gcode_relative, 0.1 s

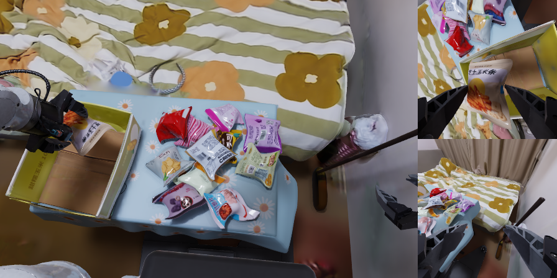R 259 -399 226, 75 34 -57, 42 -91 0, 79. L 334 368 223, 20 -14 -97, -86 45 -24, 71. Camera 91 15 881, 35 3 -94, 9 -100 0

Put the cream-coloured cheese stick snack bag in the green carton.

T2 G91 G1 X4.9 Y17.6 Z-19.2 A-1.0 B-0.6 C3.2 S68.7
